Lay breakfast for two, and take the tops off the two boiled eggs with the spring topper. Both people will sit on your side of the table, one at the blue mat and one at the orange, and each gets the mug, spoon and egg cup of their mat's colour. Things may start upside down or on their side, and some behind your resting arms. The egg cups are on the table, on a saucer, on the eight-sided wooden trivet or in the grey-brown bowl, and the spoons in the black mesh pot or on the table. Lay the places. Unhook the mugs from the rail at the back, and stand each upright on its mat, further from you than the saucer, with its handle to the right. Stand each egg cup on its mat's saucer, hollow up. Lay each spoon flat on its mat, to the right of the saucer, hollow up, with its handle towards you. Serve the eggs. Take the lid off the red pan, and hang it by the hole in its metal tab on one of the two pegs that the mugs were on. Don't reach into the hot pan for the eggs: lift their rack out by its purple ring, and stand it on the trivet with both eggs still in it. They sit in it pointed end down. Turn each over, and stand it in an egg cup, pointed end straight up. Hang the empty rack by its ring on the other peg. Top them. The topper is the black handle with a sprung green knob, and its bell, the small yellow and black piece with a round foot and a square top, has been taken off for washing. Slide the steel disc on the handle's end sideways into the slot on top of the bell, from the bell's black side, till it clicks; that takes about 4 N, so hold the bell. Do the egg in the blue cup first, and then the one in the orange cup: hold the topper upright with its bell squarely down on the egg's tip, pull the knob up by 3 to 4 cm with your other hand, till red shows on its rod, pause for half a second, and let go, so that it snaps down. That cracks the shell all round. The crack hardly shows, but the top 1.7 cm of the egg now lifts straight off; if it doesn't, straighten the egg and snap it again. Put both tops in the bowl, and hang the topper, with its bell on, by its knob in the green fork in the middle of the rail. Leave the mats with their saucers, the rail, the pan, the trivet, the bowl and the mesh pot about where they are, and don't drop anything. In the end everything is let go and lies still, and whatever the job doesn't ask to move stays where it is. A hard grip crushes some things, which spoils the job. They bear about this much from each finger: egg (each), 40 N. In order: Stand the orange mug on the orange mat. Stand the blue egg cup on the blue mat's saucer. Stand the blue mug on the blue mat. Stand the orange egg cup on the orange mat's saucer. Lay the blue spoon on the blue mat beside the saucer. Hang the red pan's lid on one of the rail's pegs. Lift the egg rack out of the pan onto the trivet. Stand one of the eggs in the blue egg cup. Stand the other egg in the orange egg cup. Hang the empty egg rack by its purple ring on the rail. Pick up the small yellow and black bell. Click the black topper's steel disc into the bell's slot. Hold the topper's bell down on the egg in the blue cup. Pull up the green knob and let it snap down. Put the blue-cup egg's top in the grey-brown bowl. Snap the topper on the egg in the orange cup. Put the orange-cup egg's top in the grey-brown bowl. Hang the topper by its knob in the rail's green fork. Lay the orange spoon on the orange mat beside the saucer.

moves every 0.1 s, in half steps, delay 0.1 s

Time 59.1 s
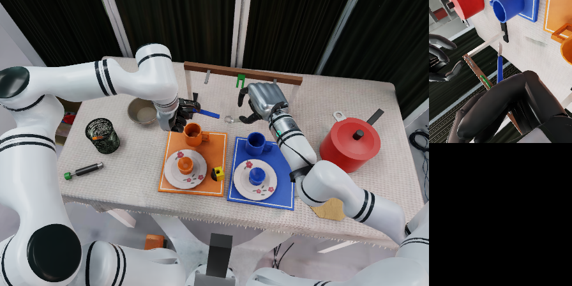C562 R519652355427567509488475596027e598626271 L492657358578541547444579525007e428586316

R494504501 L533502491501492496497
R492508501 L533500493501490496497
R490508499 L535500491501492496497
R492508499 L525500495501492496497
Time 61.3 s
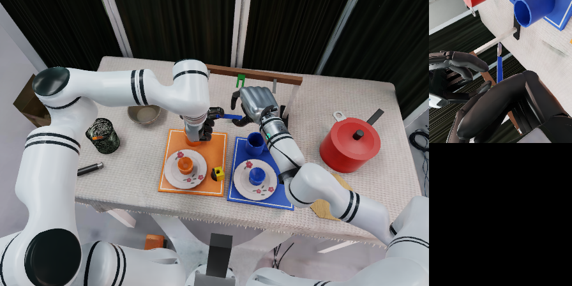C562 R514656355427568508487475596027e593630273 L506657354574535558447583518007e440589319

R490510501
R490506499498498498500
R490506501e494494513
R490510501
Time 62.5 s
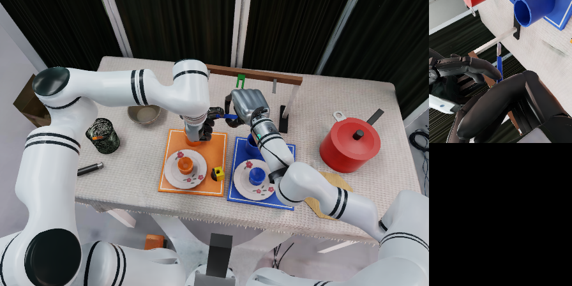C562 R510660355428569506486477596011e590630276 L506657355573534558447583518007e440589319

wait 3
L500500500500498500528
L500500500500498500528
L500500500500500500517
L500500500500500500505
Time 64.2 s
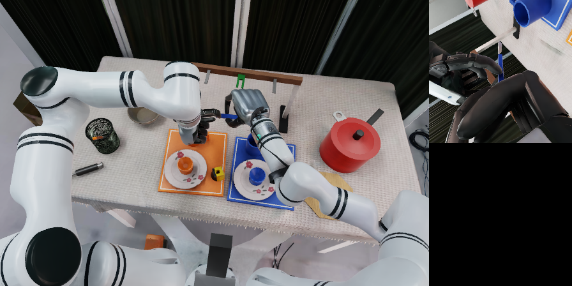C562 R510660355428569506486477596011e590630276 L503655351573534559447583518024e436588318

Re505488509 L487494492
L489494493
L494496497
hold
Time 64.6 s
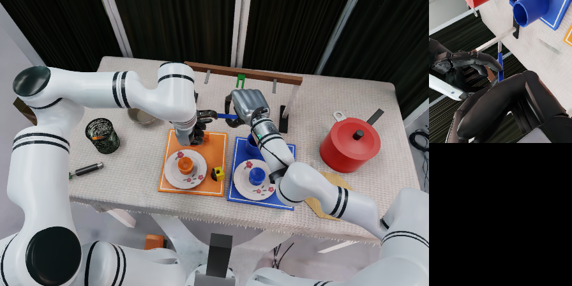C562 R510660355428569506486477596011e590629276 L501654350573534559447583518024e434588318

hold
hold
hold
hold
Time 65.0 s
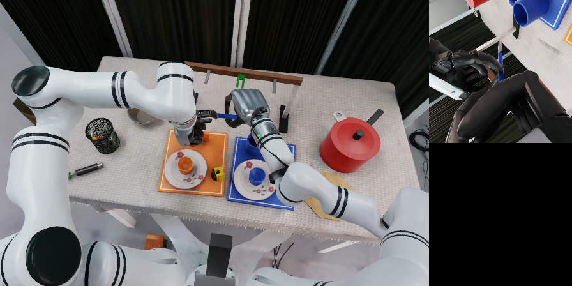C562 R510660355428569506486477596011e591629276 L501654350573534559447583518024e434588318

hold
R513514476509492493493
R524528452516486486493
R524530452514488486493
R520528457514486486493
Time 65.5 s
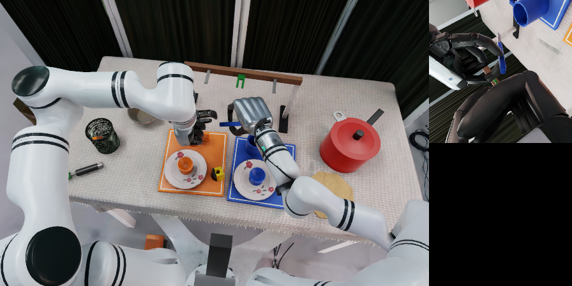C562 R513663350432573507479471594011e595631269 L501654350573534559447583518024e434588318

R526534452516482486493
R524536456514484486493
R531536459512480484493
R536538457510474483493e540472452
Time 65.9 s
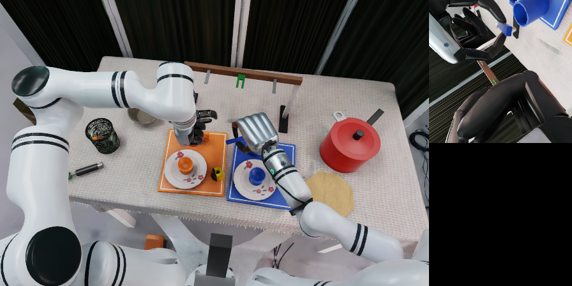C562 R517669341438578508466464587011e601632257 L501654350573534559447583518024e434588318

R532532471506482483493e528474472
R533526475504478483493
R540526470502470486493
R561534474505466475493
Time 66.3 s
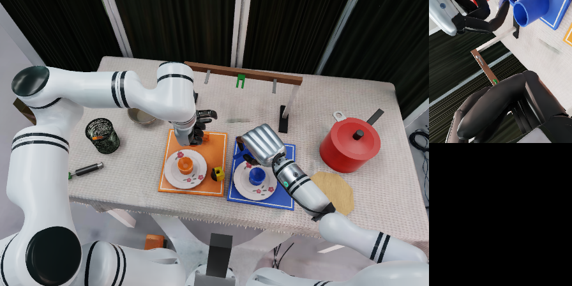C562 R523675334443582500450465579011e607625252 L501654350573534559447583518024e434588318

R557534472504462473493
R555528474505462477493
R555528474505464477493
R551528473503464479493
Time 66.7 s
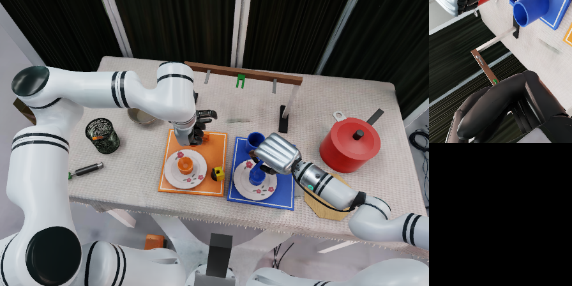C562 R535682328457589487427474564011e613607262 L501654350573534559447583518024e434588318

R549528471502464482493
R551528471504464481493
R549528471502464482493
R551532471500464482493
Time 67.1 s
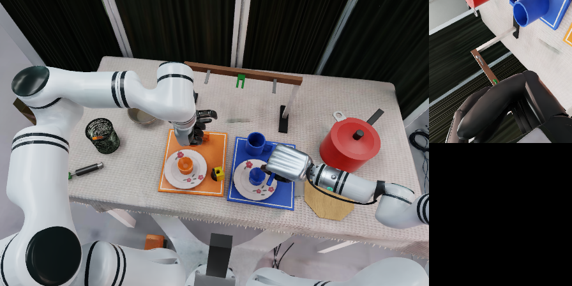C562 R545688322474594479411485543011e611599271 L501654350573534559447583518024e434588318

R547532473502466484493
R526522480501478490493
R512522484499486494493
R513528490499488496493
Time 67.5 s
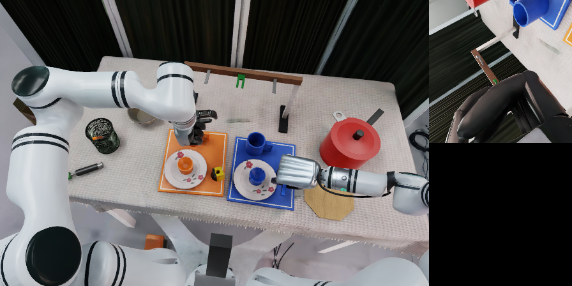C562 R553694317488596476403494525011e608598276 L501654350573534559447583518024e434588318

R515532488499488496493
R509524491499490496493
R505518493500492498493
R502516498
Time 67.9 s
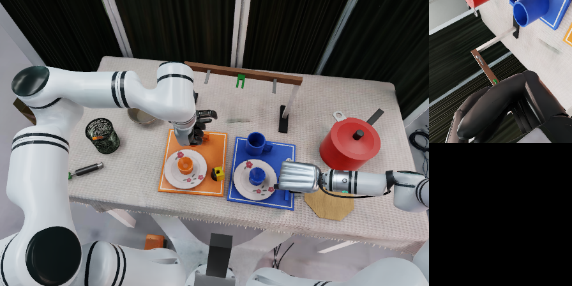C562 R556699316493596475402497518011e606602278 L501654350573534559447583518024e434588318

R499516496
R499516496
R500516498
R498516498
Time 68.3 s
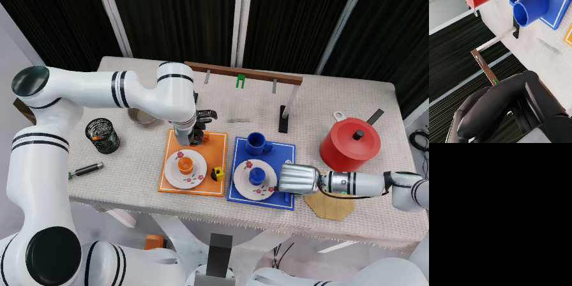C562 R557702316493597475401497516011e605605278 L501654350573534559447583518025e434588318

R500512498
R500506498498500500514
R500502498500500500514
R498502498500500500510
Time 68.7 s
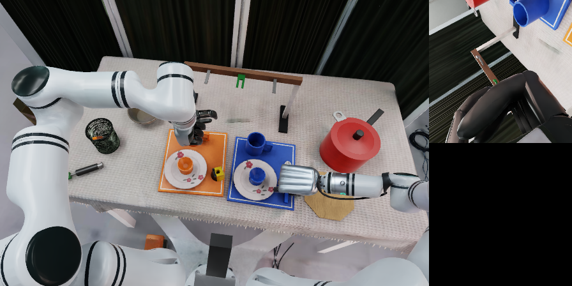C562 R557704315493596474401497516012e604607278 L501654350573534559447583518025e434588318

hold
hold
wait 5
R503462510
R507426519500504500500
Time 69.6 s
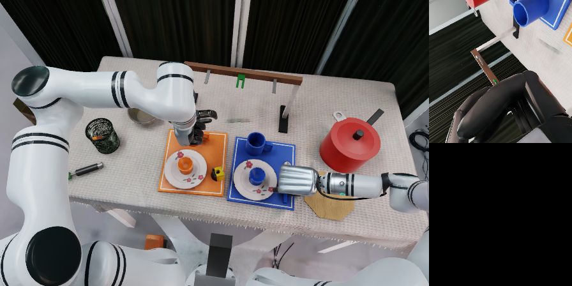C562 R557703315493596474401497516014e605605278 L501654350573534559447583518025e434588318

R518414532500518500526
R524422531498530500526
R530448524496536503515
R531468518496538503505
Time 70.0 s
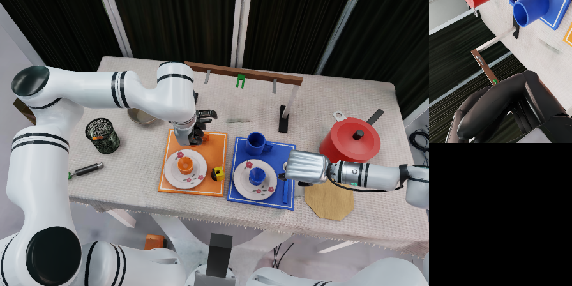C562 R560688320488596473405497530035e609591275 L501654350573534559447583518025e434588318

R532482514496540501500
R533480518498540500500
R537480523498540500500
R542480527500540500500
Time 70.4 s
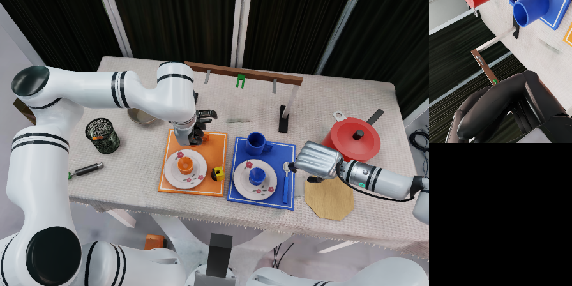C562 R566684322480595475417497556035e613586267 L501654350573534559447583518025e434588318

R544478530502540498500
R546478530502540498500
R547478534502542498500
R549480532500542498500
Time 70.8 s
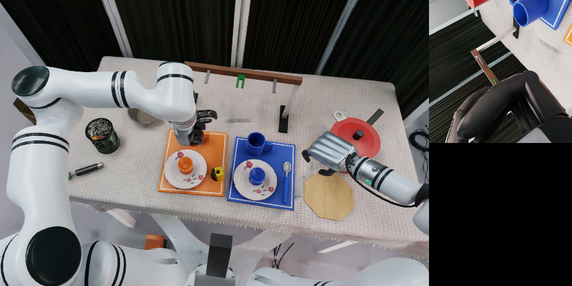C562 R575680328476596483436497576035e616583259 L501654350573534559447583518025e434588318

R546478530500540498500
R547478532502540498500
R543478531500542502500
R541480531501544504500
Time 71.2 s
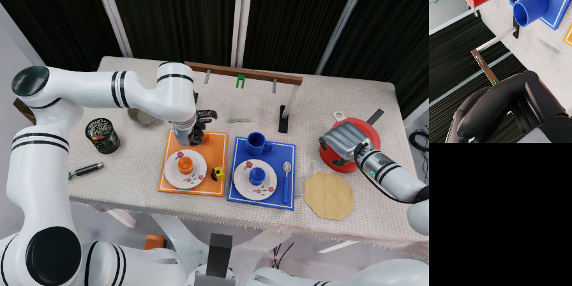C562 R585676335477597491459498591035e618583253 L501654350573534559447583518025e434588318

R541480531500542502500
R545478532500542500500
R547478532502542500500
R547478532502542500500
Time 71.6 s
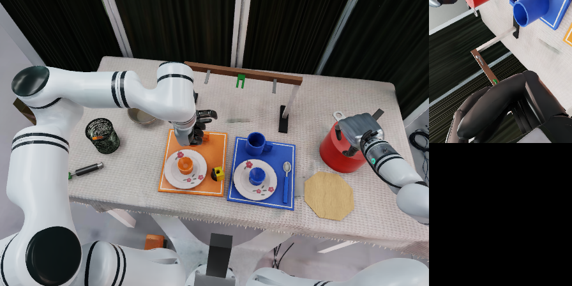C562 R594672341475597499487498599035e616580258 L501654350573534559447583518025e434588318

R546480530502540498500
R544478530501540496500
R534482528499540496500
R528484526499540494500
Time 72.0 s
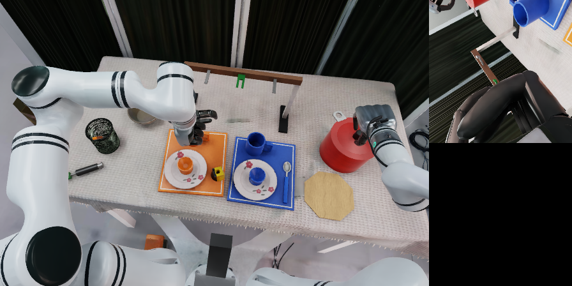C562 R603668347478597507516497599036e612578268 L501654350573534559447583518025e434588318

R511488519497540492500
R496490515495538493500
R477492511493536491500
R473494508492538489500
